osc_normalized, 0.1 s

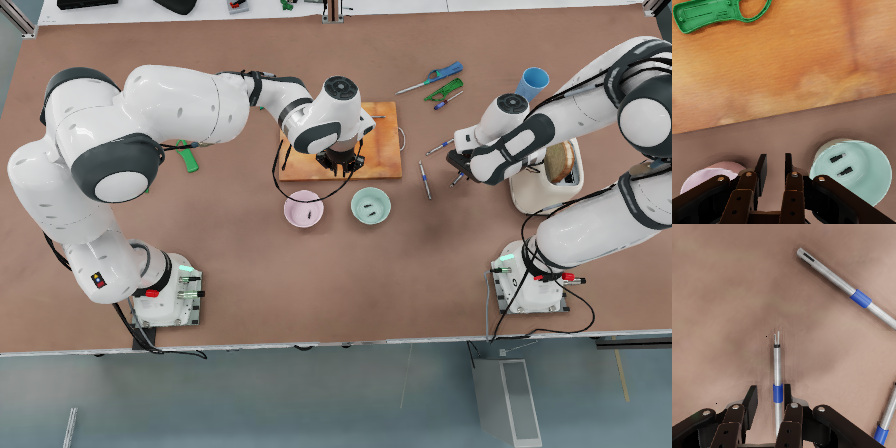R 302 -398 21, 0 0 -100, 69 72 0, 30. L 270 6 121, -3 0 -100, -20 -98 0, 21. Camera -230 25 1098, 33 0 -94, -4 -100 -1

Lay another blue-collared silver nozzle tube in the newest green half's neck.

[0.000, 0.000, 0.000, 0.000, 0.000, 0.000, 0.32, -0.100, -0.022, -0.006, -0.002, -0.002, -0.276, 0.51]
